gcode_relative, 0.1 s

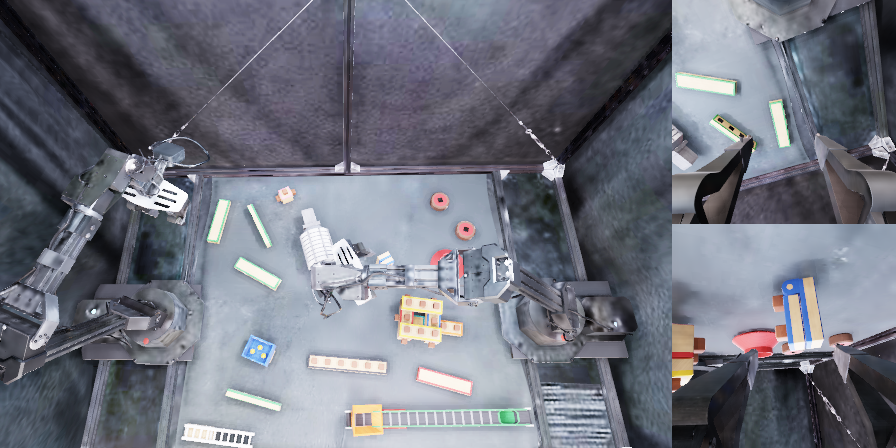R 120 -64 79, 32 -59 -74, 91 40 7, 58. L 189 402 236, 0 0 -100, 34 94 0, 56. Camera -188 18 1056, 40 2 -92, 0 -100 -2

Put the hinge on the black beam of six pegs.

T1 G91 G1 X-1.3 Y-1.5 Z0.2 A3.4 B-0.9 C-2.1 S58.9
T2 G91 G1 X0.0 Y0.0 Z0.0 A0.0 B0.0 C0.0 S56.3
